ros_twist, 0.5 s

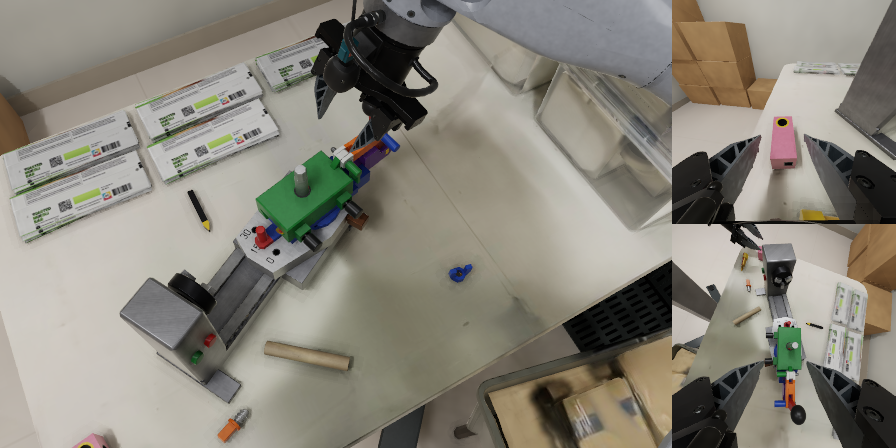R 460 -162 286, 7 39 -92, 95 24 18, 52. L 276 260 56, 86 15 -50, 17 -99 0, 53. Camera 117 23 809, 41 -21 -89, -47 -89 0

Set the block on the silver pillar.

right_twist: {linear: {x: 0.000, y: 0.000, z: 0.000}, angular: {x: 0.00, y: 0.00, z: 0.00}}
right_gripper: {position: 0.054}
left_twist: {linear: {x: 0.023, y: 0.004, z: -0.032}, angular: {x: 0.00, y: 0.00, z: 0.00}}
left_gripper: {position: 0.054}
